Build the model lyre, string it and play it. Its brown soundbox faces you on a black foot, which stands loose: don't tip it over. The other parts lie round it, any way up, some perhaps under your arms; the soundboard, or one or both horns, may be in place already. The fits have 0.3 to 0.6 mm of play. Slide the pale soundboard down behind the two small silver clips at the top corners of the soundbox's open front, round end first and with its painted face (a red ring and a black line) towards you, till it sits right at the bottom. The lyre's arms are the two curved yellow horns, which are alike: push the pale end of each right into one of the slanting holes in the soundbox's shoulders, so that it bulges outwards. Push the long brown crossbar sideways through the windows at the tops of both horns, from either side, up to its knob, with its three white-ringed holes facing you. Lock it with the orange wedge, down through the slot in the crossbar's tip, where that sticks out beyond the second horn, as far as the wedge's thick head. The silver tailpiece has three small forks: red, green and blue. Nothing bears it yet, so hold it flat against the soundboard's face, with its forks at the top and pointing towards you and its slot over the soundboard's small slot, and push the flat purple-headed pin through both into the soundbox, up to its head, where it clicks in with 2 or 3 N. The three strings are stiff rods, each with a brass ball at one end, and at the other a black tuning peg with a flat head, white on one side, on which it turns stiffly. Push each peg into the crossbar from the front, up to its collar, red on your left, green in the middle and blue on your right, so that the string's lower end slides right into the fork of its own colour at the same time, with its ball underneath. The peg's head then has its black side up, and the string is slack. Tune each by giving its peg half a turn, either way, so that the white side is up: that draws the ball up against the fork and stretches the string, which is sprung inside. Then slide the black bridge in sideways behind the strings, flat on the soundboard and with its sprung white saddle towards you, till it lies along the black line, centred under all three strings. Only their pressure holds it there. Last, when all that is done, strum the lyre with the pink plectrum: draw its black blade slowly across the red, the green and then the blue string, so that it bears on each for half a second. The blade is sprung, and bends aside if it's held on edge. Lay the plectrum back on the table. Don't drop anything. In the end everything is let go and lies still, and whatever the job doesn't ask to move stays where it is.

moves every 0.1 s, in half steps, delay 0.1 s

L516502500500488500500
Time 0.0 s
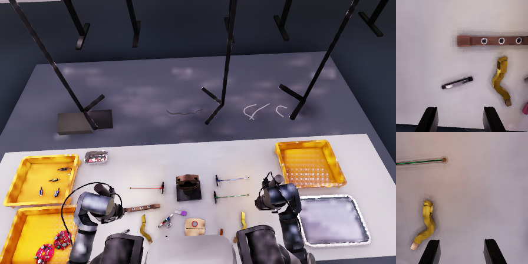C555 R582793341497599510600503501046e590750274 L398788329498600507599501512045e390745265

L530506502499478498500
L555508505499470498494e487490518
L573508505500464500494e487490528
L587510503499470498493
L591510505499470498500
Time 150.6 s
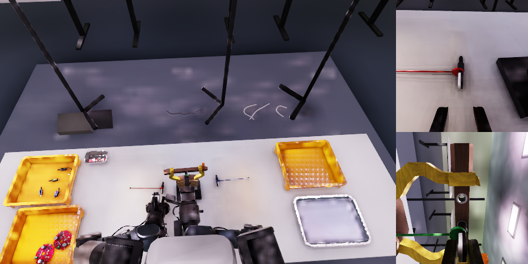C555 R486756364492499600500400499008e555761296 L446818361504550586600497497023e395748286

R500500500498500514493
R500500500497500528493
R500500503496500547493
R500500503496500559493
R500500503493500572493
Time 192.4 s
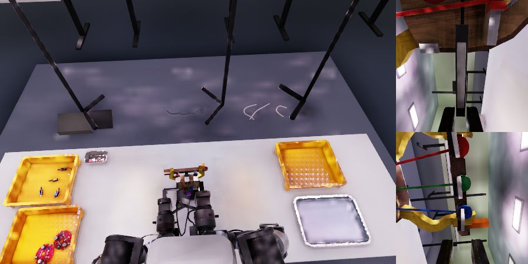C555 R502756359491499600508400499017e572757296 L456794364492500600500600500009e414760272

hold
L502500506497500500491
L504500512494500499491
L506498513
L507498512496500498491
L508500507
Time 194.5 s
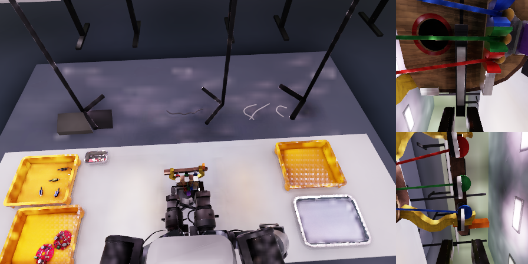C555 R502756359491499600508400499017e572757296 L466794368492504600501600496009e422763274

L518500501
L520500502
L520498502
L518498501
L518500501
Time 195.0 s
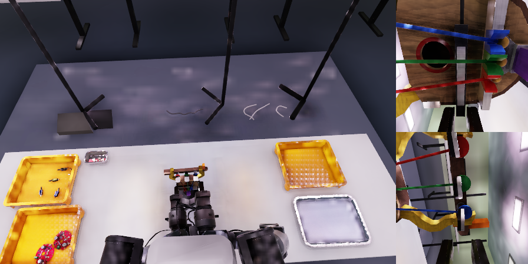C555 R502756359491499600508400499017e572757296 L471794368492504600501600496009e426764275

L518500501
L517498502
L514498502e507500518
L511500501e505500519
L510500503
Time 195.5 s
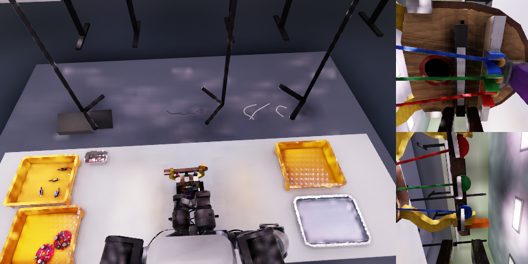C555 R502756359491499600508400499017e572757296 L475794368492504600501600496009e428764277

L506500501
hold
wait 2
L503498500500500500514
L500498500500500500505
L500498500
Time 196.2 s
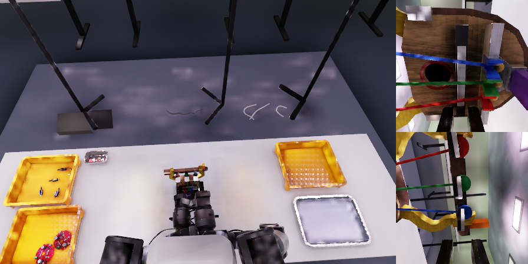C555 R502756359491499600508400499017e572757296 L475794368492504600501600496014e429764278

hold
hold
hold
L501500479
L504500456
L500504439496496483500
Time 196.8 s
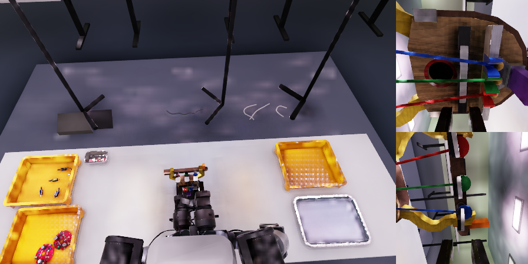C555 R502756359491499600508400499017e572757296 L476794365492504600501600496014e428764276

L492508432491492466500
L479518412488490456500
L468528395486490450500
L461532387487492454500
L460532386489492458500
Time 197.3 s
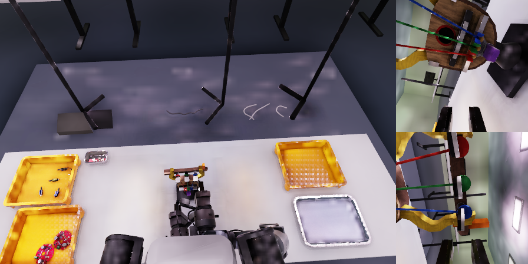C555 R502756359491499600508400499017e572757296 L471798344489516598537592489014e423762261

L460532386489492460504
L463532386487492462500
L463532386487492462505
L465530385487492462500
L466530387489492460500
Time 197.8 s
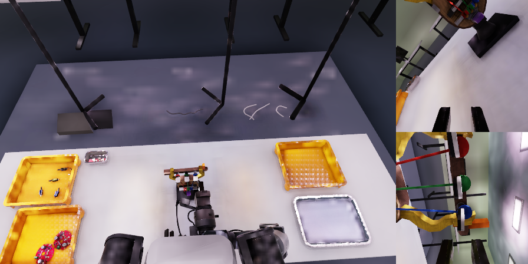C555 R502756359491499600508400499017e572757296 L462806314491531595571569485019e412754246

L467530385488492459500
L470532388485492453506
L474532393484492448506
L480528424485492453505e477472480
L489522450487492454500e478478489
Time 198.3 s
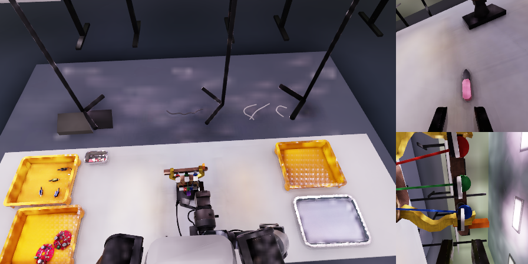C555 R502756359491499600508400499017e572757296 L455814287500544590595528486025e405746239

L494516479490492462500
L499512498493496472500
L502512516498498484500
L502514524498500494500
L501508517
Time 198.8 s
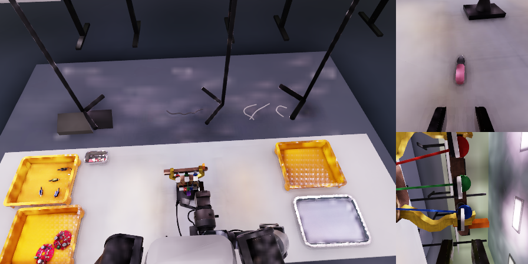C555 R502756359491499600508400499017e572757296 L454818284509550586599501489026e401744240

L499500508
hold
hold
L500506516
L501512530500504500500
L501518543500506500500
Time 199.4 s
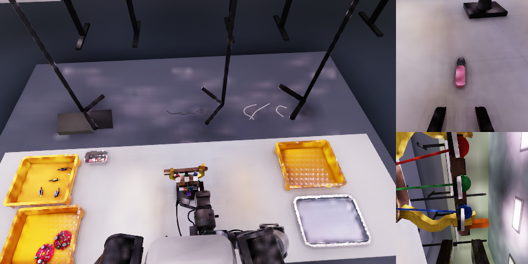C555 R502756359491499600508400499017e572757296 L454820287510551586599500489026e400745241

L500522548498506501500
L502520542
L503516533
L503514523
L502510519
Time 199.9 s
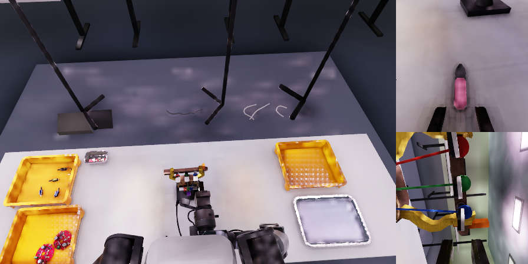C555 R502756359491499600508400499017e572757296 L455825296512551585599500486026e400747247

L503508513
L502506512
L499502506
hold
L500500500500500500473
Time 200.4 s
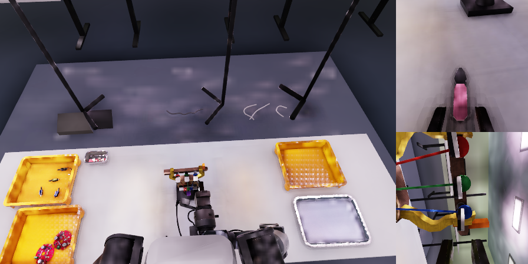C555 R502756359491499600508400499017e572757296 L455826299512551585599500486026e401748248

L500500500500500500473
L500500500500500500485
L500500500500500500485
L500500500500500500485
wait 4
L500480500
L500460500500498497490
L497460502500496477490
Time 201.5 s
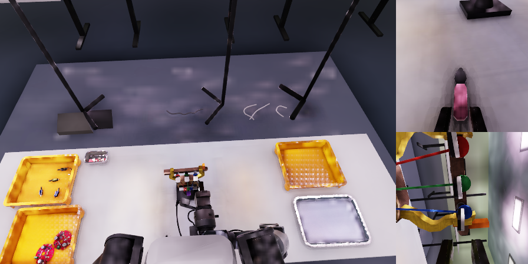C555 R502756359491499600508400499017e572757296 L455823299513551585599500486015e399747248

L494466505500494459490
L504454525500496449490
L518442539499496444490
L529430559501494443490
L537422565499496442490
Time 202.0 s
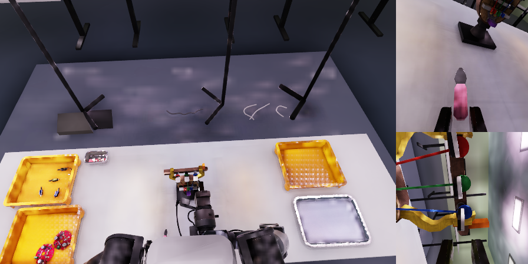C555 R502756359491499600508400499017e572757296 L457810305528543586590458492015e390742254

L540418576501496443490
L541418580500494446490
L540424578501494450490e496502527
L536430574501496453490e500506523
L526448558501496463490
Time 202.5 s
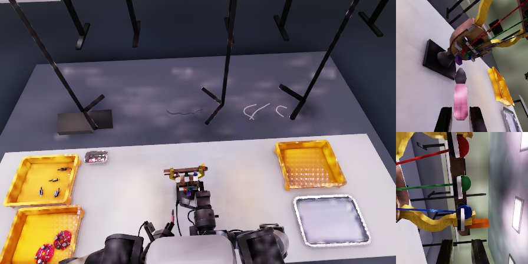C555 R502756359491499600508400499017e572757296 L468790324542526587558419496015e386740263

L520460548502496470490
L516472533500498477490
L513478526500498484490
L507488512501498492490
L502494503
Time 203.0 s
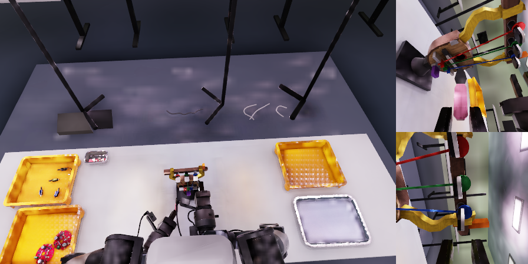C555 R502756359491499600508400499017e572757296 L472782334544516588539408498015e387742267

hold
hold
hold
L501498507499500496490e501502507
L504492525499498483490e504506527
L509486544498494468490e510512548
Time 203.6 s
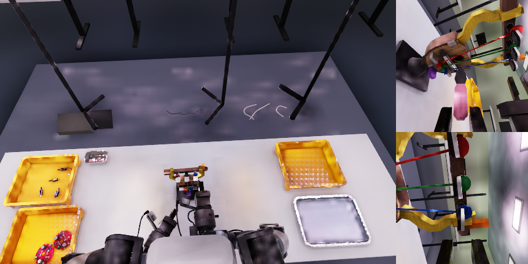C555 R502756359491499600508400499017e572757296 L472781335544515589535406498015e388743269

L514478556499494460490e515514560
L516472559500498459490e514510563
L513474551501500466490e514506556
L509482534501500479490e511504537
L504494512502500493490e507502515
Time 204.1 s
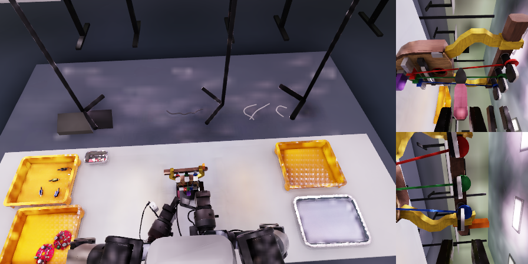C555 R502756359491499600508400499017e572757296 L475776348544501590502400500015e390745282

hold
hold
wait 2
R517488509
R536476520
R556464532
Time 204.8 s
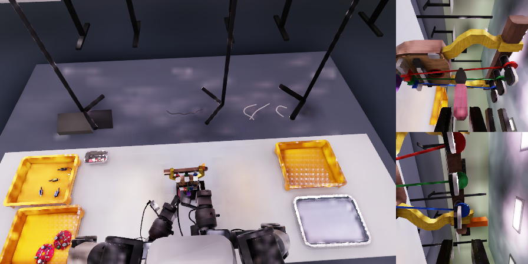C555 R504755360490499600508400500017e575756296 L475775349544500590500400500015e391745283

R567456539
R563458537
R552464530
R536474523
R527480517
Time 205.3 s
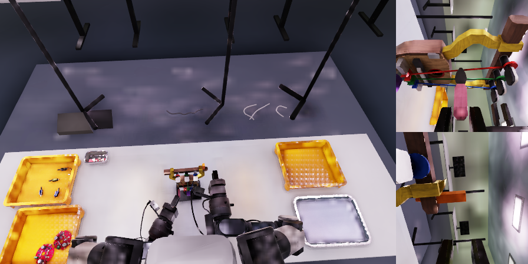C555 R518745368491499600508400500017e588747300 L475775349544500590500400499015e391745283

R515490509
R505496503
hold
hold
L503500508
L504502515
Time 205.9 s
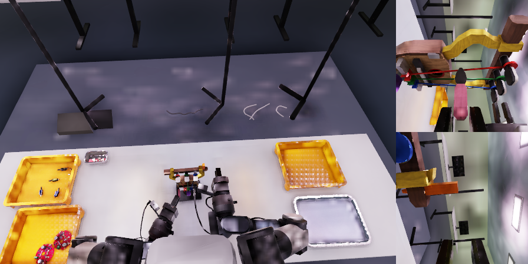C555 R521744370491499600508400499017e591744301 L475775349544500590500400500015e391745283

L504502517
L505500516499498498490
L507500509
L509500505
L510500503
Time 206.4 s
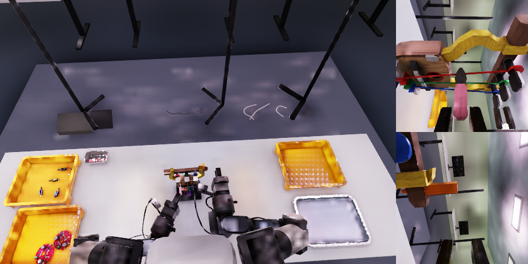C555 R521744370491499600508400499017e591744301 L477776352543500590499400500015e393746285

L510500503
L511500501
L511500501
L511500501
L510500503
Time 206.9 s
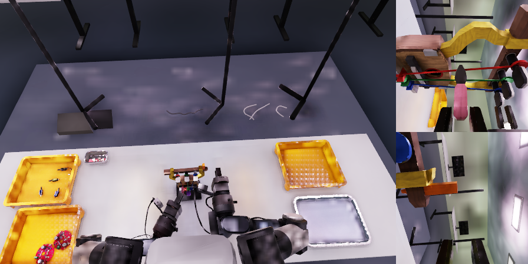C555 R521744370491499600508400499017e591744301 L480776352543500590500400500015e395748285

L511500504
L511500504
L511500501
L511500501
L511500501
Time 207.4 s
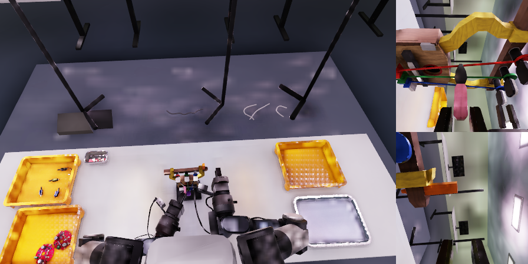C555 R521744370491499600508400499017e591744301 L482776353543500590500400500015e397749285

L511500501
L511500501
L511500504
L511500504
L510500503
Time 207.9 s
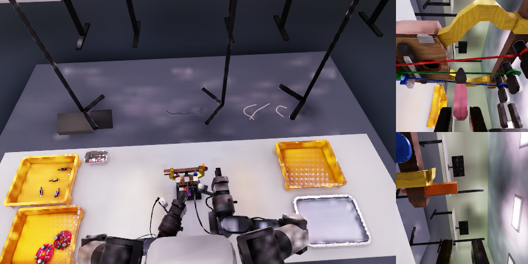C555 R521744370491499600508400499017e591744301 L485776353543500590500400500015e399751286

L511500501
L511500501
L511500501
L511500501
L511500501
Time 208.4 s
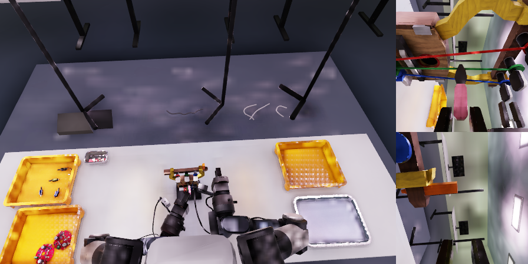C555 R521744370491499600508400499017e591744301 L488776353543500590500400500015e401752286

L511500501
L511500504
L511500504
L511500501
L511500501
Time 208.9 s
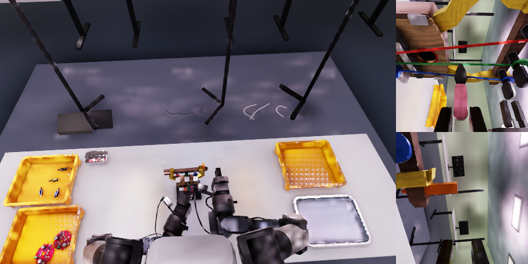C555 R521744370491499600508400499017e591744301 L491775353543500590500400500015e403754287

L511502501
L511502501
L511500501
L511500501
L511500501
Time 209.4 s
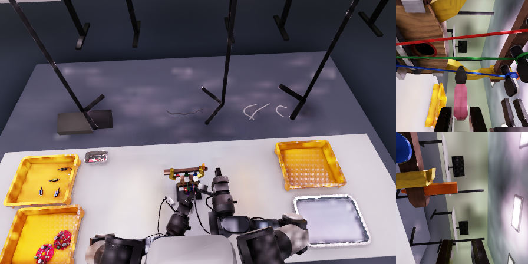C555 R521744370491499600508400499017e591744301 L494776354543500590500400500015e406755287

L511500501
L511500501
L510500503
L510500503
L512500503
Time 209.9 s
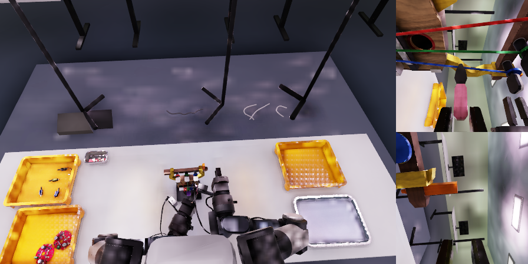C555 R521744370491499600508400499017e591744301 L497775354543500590500400500015e408756287

L512500503
L511500501
L510500503
L510500503
L507500502
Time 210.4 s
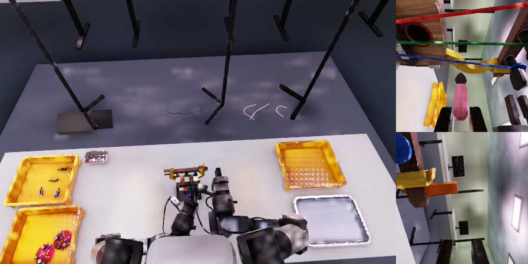C555 R521744370491499600508400499017e591744301 L500775354543500590500400500015e411757287

hold
hold
hold
hold
hold
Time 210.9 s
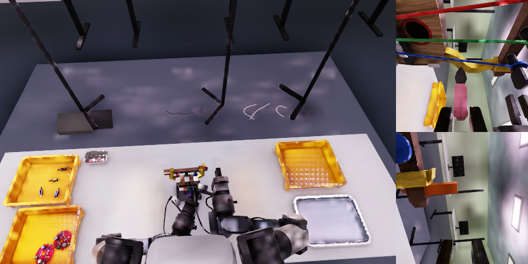C555 R521744370491499600508400499017e591744301 L500775354543500590500400500015e411758287

L507502479
L513502459500502503490
L515508452503508523490
L513510459508512539490
L508526463509514549490
L507538464510516554490
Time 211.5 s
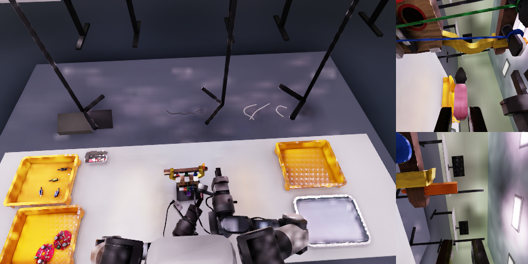C555 R521744370491499600508400499017e591744301 L503777346548505588522403494015e410758285

L505550468509518557490
L503558472509518557490
L501564476511518555490
L498572478511518555490
L498576481511516555490
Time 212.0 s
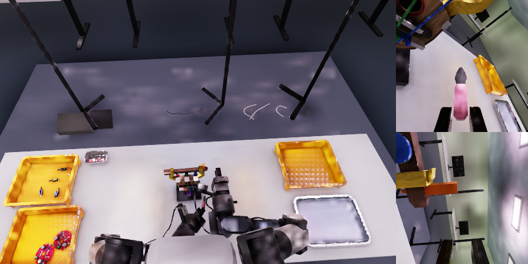C555 R521744370491499600508400499017e591744301 L504793338553525581567429478015e409757287

L500576484511516555490
L498574488511516555490
L495572491511516555490
L497562492510516554490
L499554496510514551490
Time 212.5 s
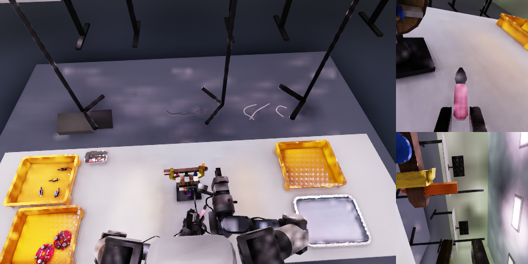C555 R521744370491499600508400499017e591744301 L503812335547544577588475460015e414758290

L500542497507510535490
L500534497504508525490
L499532498503504513490
L502530499
L500518497
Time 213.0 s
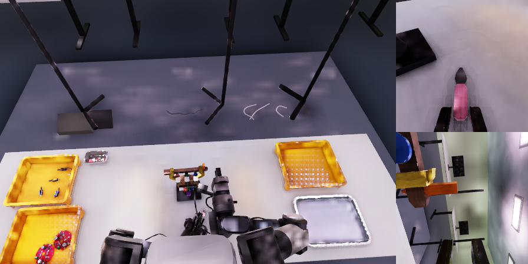C555 R521744370491499600508400499017e591744301 L503823335541551576588500453015e420759292

L499506496
L500500497
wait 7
L500504497
L500508497
L502510499
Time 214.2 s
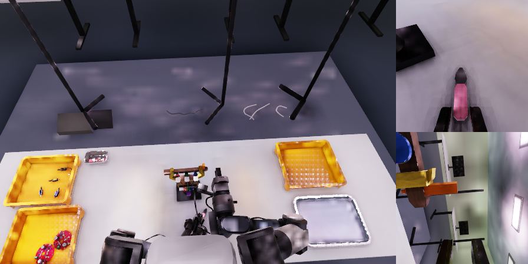C555 R521744370491499600508400499017e591744301 L503825334541551576588500453015e421760291

L500506500
L500504500
hold
hold
hold
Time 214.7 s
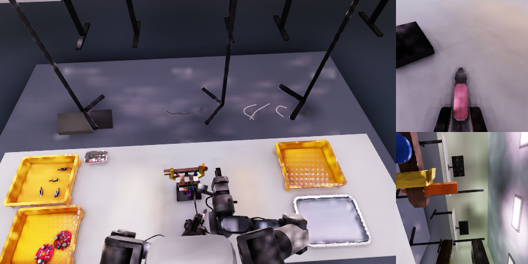C555 R521744370491499600508400499017e591744301 L503826334541551576588500453015e422760291

hold
hold
L500502500498500501514
L500502500498500501513
L501498502500500500510
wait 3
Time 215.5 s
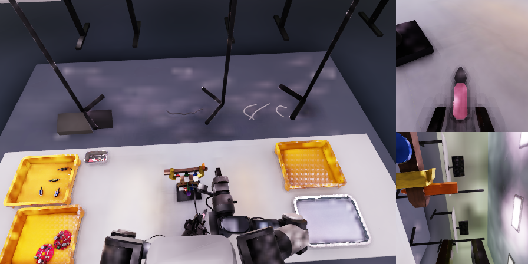C555 R521744370491499600508400499017e591744301 L503826334540552576588500453027e421760291

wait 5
L493492488
L486482473
L479474461
L478466456
L487464474
L497464492
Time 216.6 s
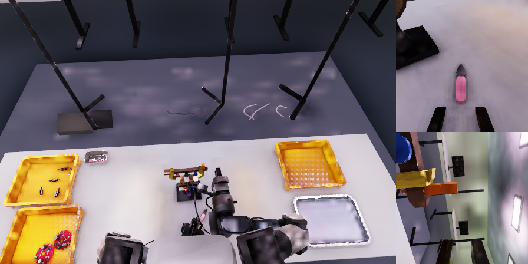C555 R521744370491499600508400499017e591744301 L499819328540551576588500453027e416759289

L500468503
L501474507
L500488503
hold
hold
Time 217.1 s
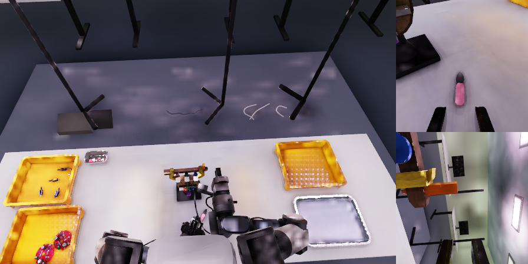C555 R521744370491499600508400499017e591744301 L500813328541551576588500453027e414758290

hold
hold
hold
hold
hold
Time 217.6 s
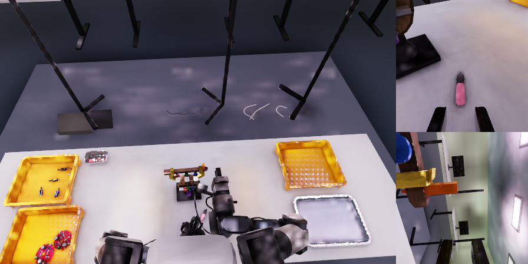C555 R521744370491499600508400499017e591744301 L500813328540551576588500453027e414758290

hold
hold
hold
hold
hold
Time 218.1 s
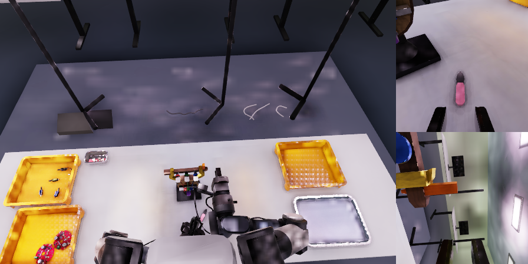C555 R521744370491499600508400499017e591744301 L500813328540551576588500453027e414758290

hold
